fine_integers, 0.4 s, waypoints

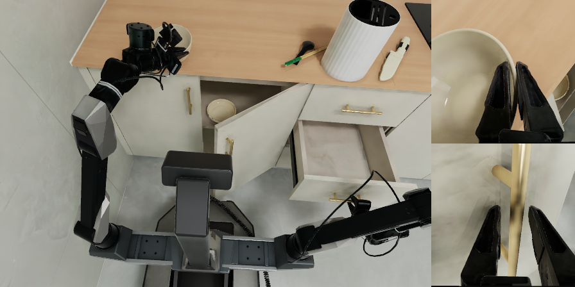R 187 -571 -150, 84 -3 -55, -55 3 -84, 28. L 497 83 272, 73 -59 -33, -68 -63 -37, 8. Camera -172 -39 797, 53 1 -85, 5 -100 2
18704,-57096,-15036,-15907,16551,-8894,2849,49740,8307,27208,20885,-12655,17133,849

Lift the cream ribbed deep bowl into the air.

18700,-57058,-15054,-15908,16553,-8873,2984,49850,8432,27011,20983,-12640,17103,0
